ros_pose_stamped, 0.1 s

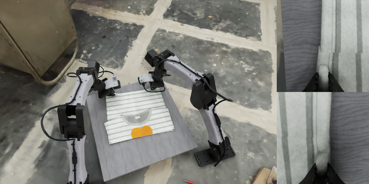R 424 -128 95, 1 18 -98, 100 -7 0, 11. L 445 102 95, -3 -52 -85, -100 7 -1, 12. Camera -118 107 939, 53 -15 -83, -27 -96 0
right_pose: {position: {x: 0.4239, y: -0.1278, z: 0.0948}, orientation: {x: -0.728, y: -0.680, z: -0.068, w: 0.064}}
right_gripper: {position: 0.0114}
left_pose: {position: {x: 0.4451, y: 0.1018, z: 0.0949}, orientation: {x: 0.656, y: -0.705, z: 0.187, w: 0.195}}
left_gripper: {position: 0.0116}

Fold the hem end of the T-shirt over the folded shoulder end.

right_pose: {position: {x: 0.4099, y: -0.1277, z: 0.1599}, orientation: {x: -0.724, y: -0.680, z: -0.116, w: 0.000}}
right_gripper: {position: 0.0000}
left_pose: {position: {x: 0.4267, y: 0.1066, z: 0.1550}, orientation: {x: 0.646, y: -0.716, z: 0.226, w: 0.138}}
left_gripper: {position: 0.0000}
